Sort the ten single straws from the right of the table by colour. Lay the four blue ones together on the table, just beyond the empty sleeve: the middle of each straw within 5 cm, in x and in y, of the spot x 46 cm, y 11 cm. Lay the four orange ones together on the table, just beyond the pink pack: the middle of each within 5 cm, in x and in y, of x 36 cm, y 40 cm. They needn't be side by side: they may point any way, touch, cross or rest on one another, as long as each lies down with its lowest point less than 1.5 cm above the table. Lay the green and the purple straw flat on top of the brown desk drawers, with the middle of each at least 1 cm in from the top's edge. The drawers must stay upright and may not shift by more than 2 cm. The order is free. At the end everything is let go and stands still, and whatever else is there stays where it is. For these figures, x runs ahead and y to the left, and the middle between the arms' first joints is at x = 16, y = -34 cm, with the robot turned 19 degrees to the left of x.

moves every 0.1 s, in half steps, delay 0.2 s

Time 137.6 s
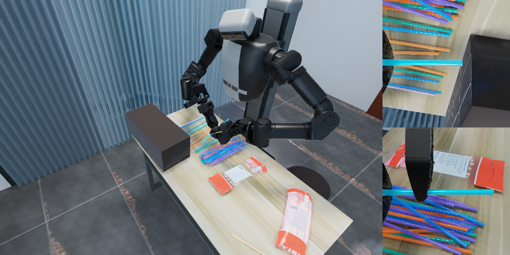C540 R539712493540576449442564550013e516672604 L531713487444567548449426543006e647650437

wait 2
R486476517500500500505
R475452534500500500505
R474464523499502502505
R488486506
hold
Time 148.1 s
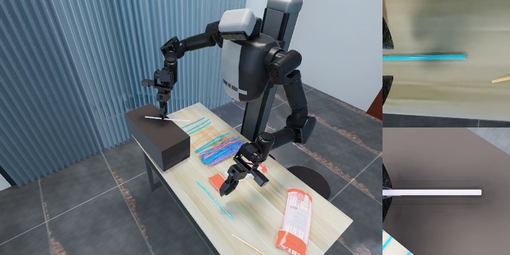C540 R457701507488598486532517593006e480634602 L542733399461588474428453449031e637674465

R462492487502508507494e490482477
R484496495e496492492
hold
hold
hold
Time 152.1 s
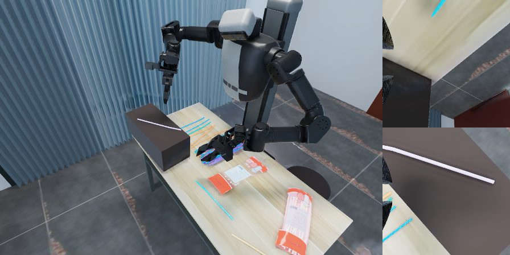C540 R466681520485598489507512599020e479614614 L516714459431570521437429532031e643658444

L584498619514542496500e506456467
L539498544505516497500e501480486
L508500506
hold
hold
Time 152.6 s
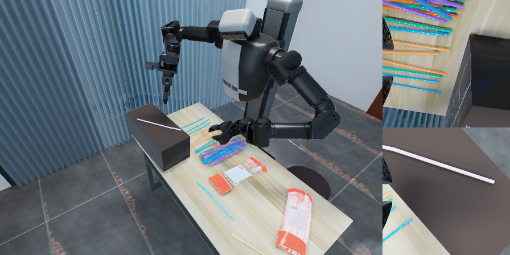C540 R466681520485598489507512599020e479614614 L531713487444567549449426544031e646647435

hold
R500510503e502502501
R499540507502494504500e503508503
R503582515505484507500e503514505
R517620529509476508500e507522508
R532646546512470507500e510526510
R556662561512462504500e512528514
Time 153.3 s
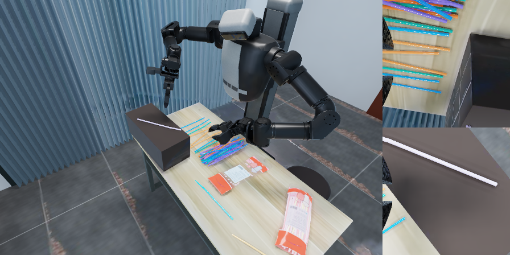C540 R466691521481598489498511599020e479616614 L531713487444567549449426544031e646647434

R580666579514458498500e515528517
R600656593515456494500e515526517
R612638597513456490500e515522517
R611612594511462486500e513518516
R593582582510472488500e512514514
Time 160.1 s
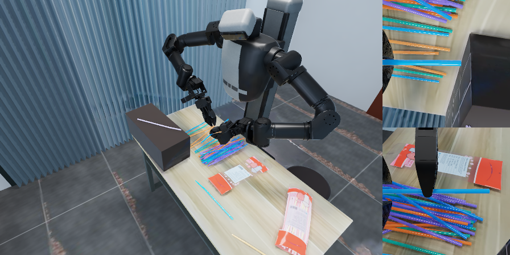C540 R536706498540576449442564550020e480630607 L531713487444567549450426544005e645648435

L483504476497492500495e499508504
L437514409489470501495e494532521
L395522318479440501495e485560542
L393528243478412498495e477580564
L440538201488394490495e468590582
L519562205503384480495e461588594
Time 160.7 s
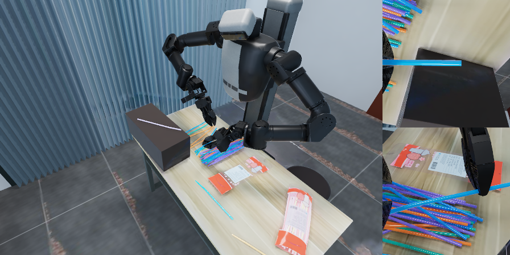C540 R536706498540576449442564550020e480630607 L515718453432572515434431531006e642657443

L589586251517384475495e458578597
L634604330528396474495e462562592
L634602410530418478495e467544576
L591570463523450488495e480526551
L537530492511480496495e492510522
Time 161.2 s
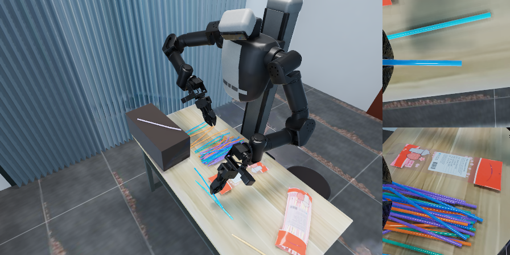C540 R536706498540576449442564550020e480630607 L535739399460587471426451453006e634674462

L510506498
hold
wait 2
L502512501
L500524500
L502520501500500500514
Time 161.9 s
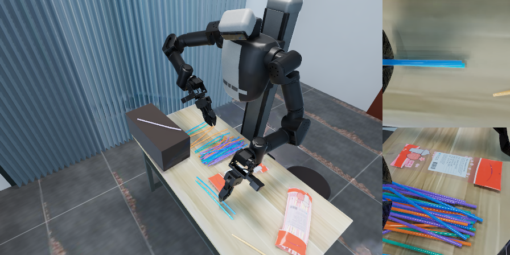C540 R536706498540576449442564550020e480630607 L540743397464589472430454445006e632676466

L499508502500502500509
L497500500500502500507
hold
hold
hold
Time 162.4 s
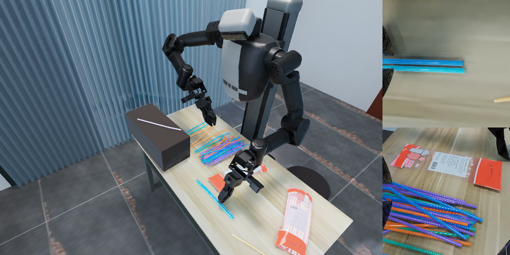C540 R536706498540576449442564550020e480630607 L540746398464589472430455445013e632676467

hold
L500482500
L500464500
L515436510497506503518
L534422525499514504518
L529450515499510502514
L514482498497502500506
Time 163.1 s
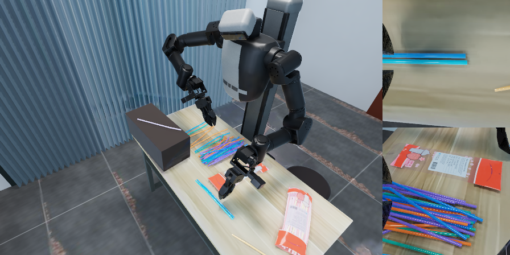C540 R536706498540576449442564550020e480630607 L541737400462589474428454447022e635675466

hold
hold
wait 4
L479490507497508503500e501496493
L428462532487534510500e505486468
L372432582477566520500e512470438
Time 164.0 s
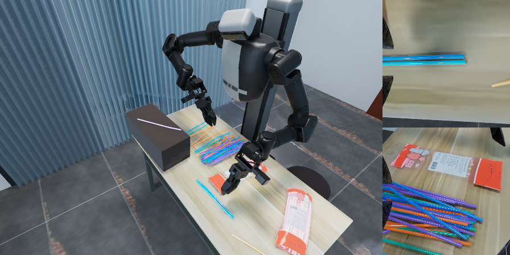C540 R536706498540576449442564550020e480630607 L544733401461588474427453450031e640673465

L350420652473592527500e515452414
L380432724480608528500e518436404
L445456776494612521500e516424403
L524478786507606513500e513418410
L584490757516592505500e513420426
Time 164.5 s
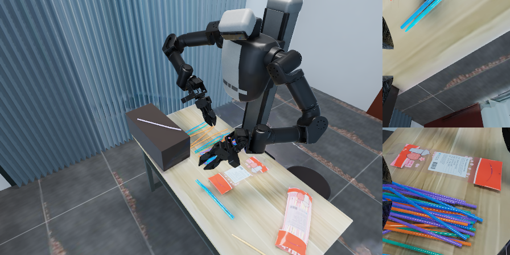C540 R536706498540576449442564550020e480630607 L514715444431572507431431521031e643661448

L608496694517568498500e509432443
L582498615512540497500e505454465
L539502544505516497500e501480486
L508502506
hold
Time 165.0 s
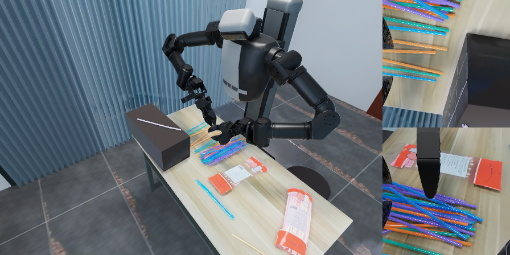C540 R536706498540576449442564550020e480630607 L531713487443567549449425543031e646647435

hold
hold
R487524516506504505500e502500504
R456584555524512522500e502500507
R423644612546520539500e504502511
R407660664556522548500e506502515
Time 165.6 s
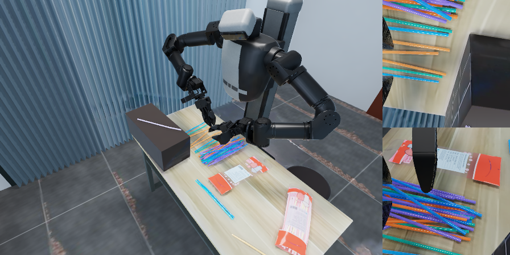C540 R531713502532582453439556557020e480630608 L531713487444567548449426544031e646647434

R409638691558522549500e506500518
R426596679552518541500e506498515
R461550622534510525500e504500511
R486518550512504510500e502498504
R498504512
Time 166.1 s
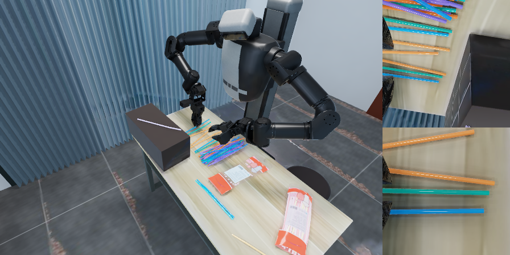C540 R510742541491599492440501580020e481630610 L531713487444567548449426544031e646647434

hold
hold
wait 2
R499510502500498500500
R499522502500496500500
R499520504
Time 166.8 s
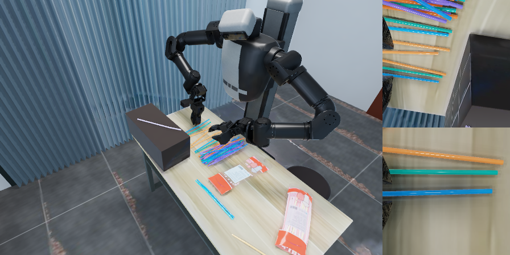C540 R510743542490599492440500580020e481630611 L531713487444567548449426544031e646647434

R502518507
R502518504
R502516504
R503512503
R502508501501500498480
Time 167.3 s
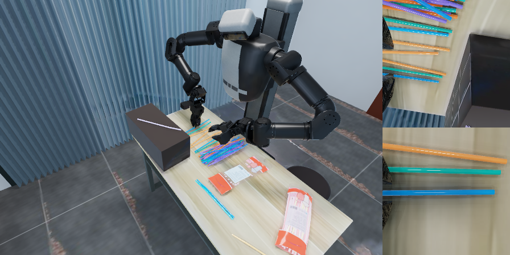C540 R509747542490599492439500579020e481632609 L531713487444567548449426544031e646647434

R500504503501500498480
R500502503502500501486
R500502503502500501495
R502502501500500500495
R502502501500500500495
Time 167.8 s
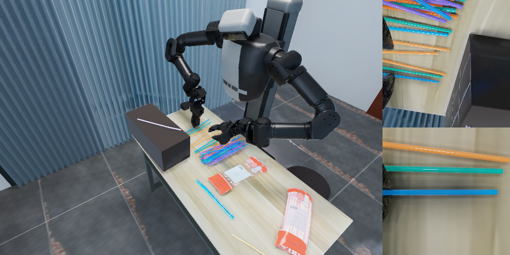C540 R509748543490599492439500579006e481632609 L531713487444567548449426544031e646647434

R502484501
R502464501
R515436484494498495494
R529420467488496490494
R520446475492496494494
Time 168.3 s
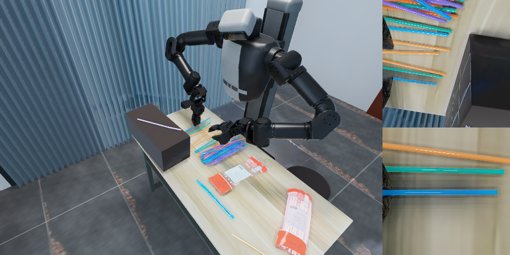C540 R511742543492599492439502579006e481630611 L531713487444567548449426544031e646647434

R503480487
R497498497
R497498497
R497498497
R497498497
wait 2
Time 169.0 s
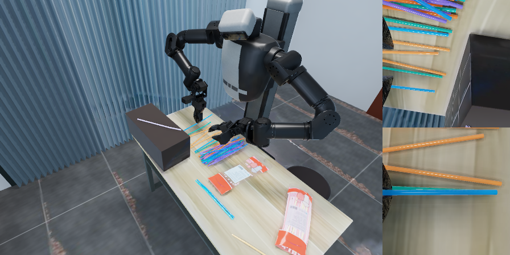C540 R514735540495599488438506578006e481627612 L531713487444567548449426544031e646647434

hold
R509496479494498495495e500502497
R534486422478492482495e497512485
R567464359462484467495e493522467
R590432324453480457495e493530454
R595402320449482452495e496532453
R582394350454486455495e500528462
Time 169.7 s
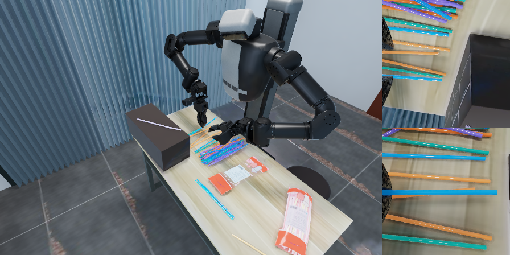C540 R527728515519592466435537566006e480630608 L531713487444567548449426544031e646647434

R551422405470492471495e502520476
R517468463489498488495e500510490
R503494493
hold
hold
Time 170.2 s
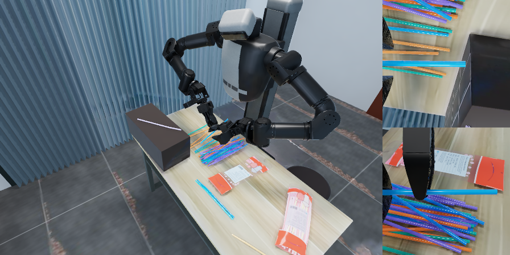C540 R539712494540576449442564550006e480634601 L531713487444567548449426544031e646647434

hold
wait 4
L500500500500500500468
L500500500500500500468
L500500500500500500478
L501500498500500500495
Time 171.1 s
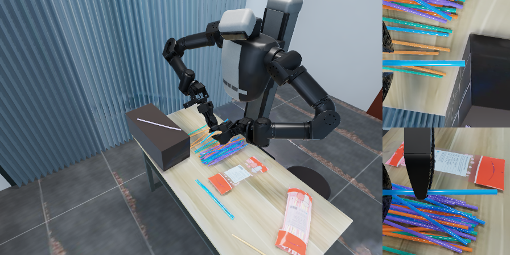C540 R539712494541576449442564550006e480634601 L531713487444567549449426544006e646647434

L501500498500500500495
L500500500500500500495
L500500500
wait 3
R500502500500500500514
R500502500500500500509
R500500500500500500506
hold
hold
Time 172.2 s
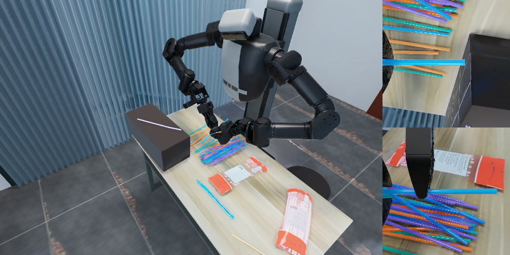C540 R539712494541576449442564550013e480634603 L531713487444567549449426543005e646647434

hold
hold
R489476517500500500507
R475452534500500500507
R475462521499500502506
R488486503
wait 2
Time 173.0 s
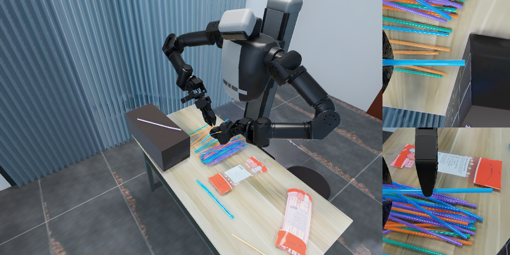C540 R536706498541576449442564550020e480630607 L531713487444567549449426544005e646647434

hold
L497500495500498500496e498500499
L485502483501492498496e497500497
L472506465503480497496e495500496
L459510442504470495496e492500494
L456516427506464492496e491498492
L454524404505458491496e486498492
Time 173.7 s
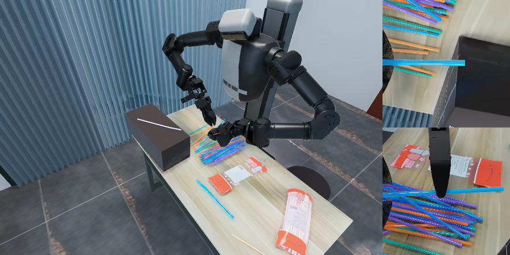C540 R536706498541576449442564550020e480630607 L527713482440567544445425537005e645647434

L459534388504452488496e485498490
L469540375506448487496e485496490
L484548364504444483496e486496489
L500554356502442481496e483496489
L519558359501444480496e486496489
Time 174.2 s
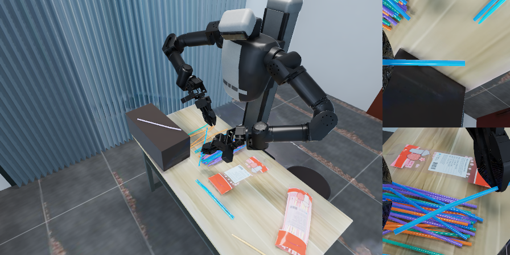C540 R536706498541576449442564550020e480630607 L517722451433572516427432501005e642646432

L536560359499444479496e486494489
L551556366498446478496e486494489
L564550379498450478496e488494490
L569544394498456478496e489494491
L568538411498462480496e491494492
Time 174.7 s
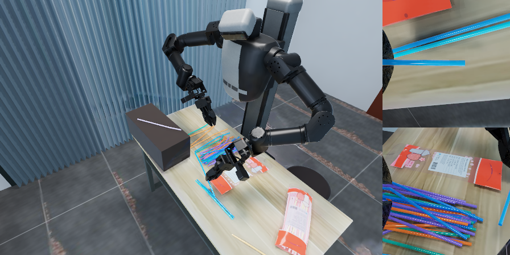C540 R536706498541576449442564550020e480630607 L527736416447584485425446463005e638645429

L561530431497468485495e492496494
L550520450497476488495e495496496
L530512473498486493495e497498497
L512504489e498498499
L503502497
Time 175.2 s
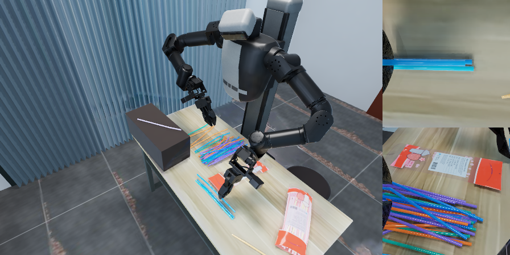C540 R536706498541576449442564550020e480630607 L541743400464589472430454445005e636644428

hold
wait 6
L500512500
L500524500
L500518503501502498514
L500506503501502498509
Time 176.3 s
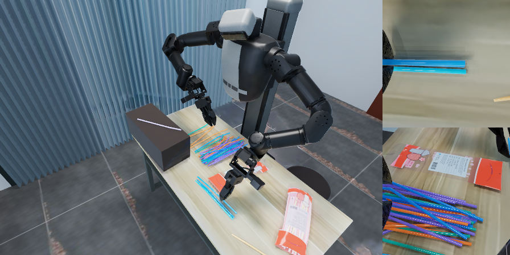C540 R536706498541576449442564550020e480630607 L541745399464589471430454445006e636645428

L498500499500500500507
hold
hold
hold
hold
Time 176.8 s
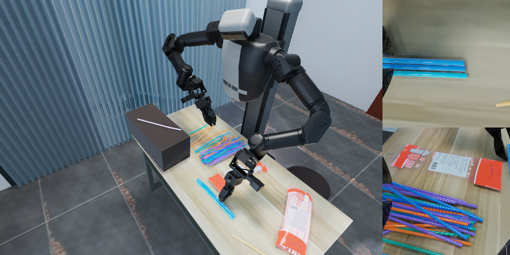C540 R536706498541576449442564550020e480630607 L541746400465589472430455445013e636645428

L500482500
L500464500
L489436520498508499508
L482420539500514497508e512478492
L465418566499526494506e502484491
L462428582499532492500
L456430593499534492500
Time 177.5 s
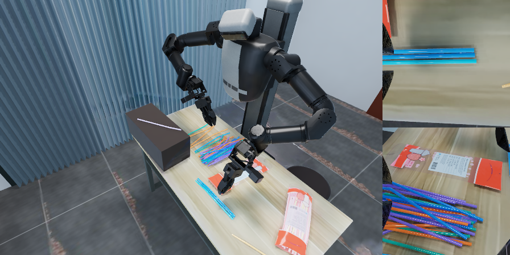C540 R536706498541576449442564550020e480630607 L538731406466590475423457452020e636641426

L457430591499534492500
L455430595498536493500
L455430595498536493500
L456430596499536492500
L455428592499536492500
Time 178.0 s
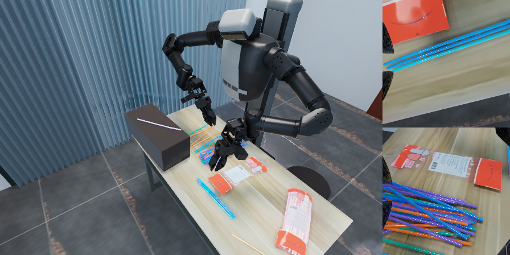C540 R536706498541576449442564550020e480630607 L530716427467593482410464476020e631641424

L457432586499536492500
L459436580498536493500
L474462546498520496500e455490489
L487486516500506500500e479486491
hold
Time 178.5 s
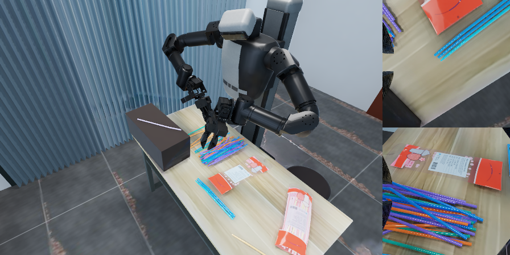C540 R536706498541576449442564550020e480630607 L521701447472596491404472504020e618643423

hold
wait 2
R493514505505502504500e500500500
R477552522514508514500e500504497
R456596549528514525500e499506492
R444624583539518534500e499508489
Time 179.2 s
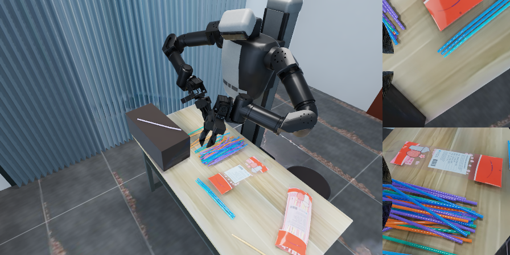C540 R533710500535580452440559554020e479630606 L520700448472596491404472505020e615642422

R432628607546520539500e498508486
R433614626547520538500e498506486
R436588625542516537500e497504488
R448562610535512530500e498502490
R469534570522508518500e498502493
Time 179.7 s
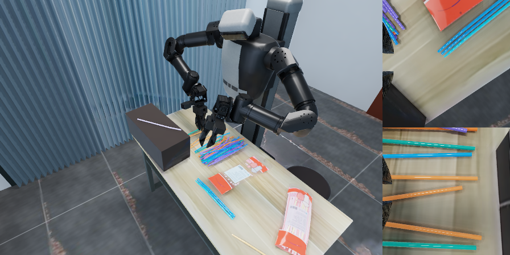C540 R515739526498599483440512579020e479632603 L520700448472596491404472505020e615642422

R486514530509504508500e500500497
R493504505
hold
hold
hold
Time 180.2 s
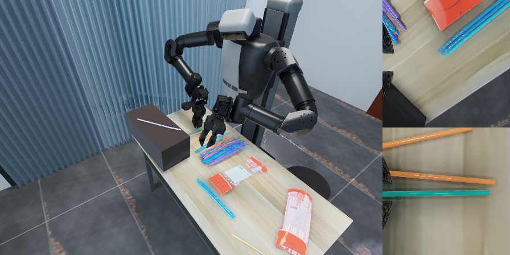C540 R512743534490599493442500582020e479633602 L520700448472596491404472505020e615642422

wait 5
R499512502
R500524503500498500500
R503518503
R503514503
R501514498
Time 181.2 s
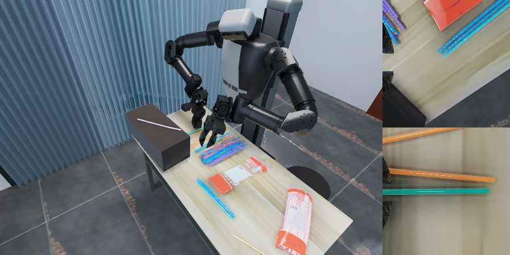C540 R511746535490599493442499581020e479633601 L520700448472596491404472505020e615642422

R503514500
R503510500
R503506500498500499480
R503502500498500499480
R503498503498500499486
